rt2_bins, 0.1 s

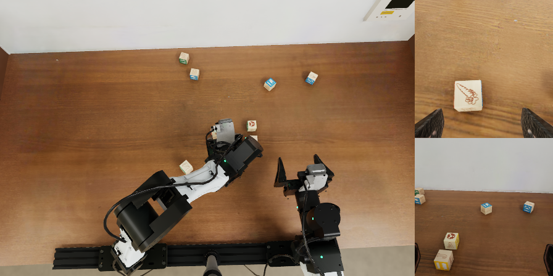R 244 -232 182, 99 5 -11, 5 -100 0, 100. L 360 -32 67, 76 8 -64, 14 -99 5, 65. Camera 57 22 929, 33 -1 -94, -3 -100 0

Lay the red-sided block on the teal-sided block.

0 128 128 128 128 128 128 1 128 128 128 128 128 128 86
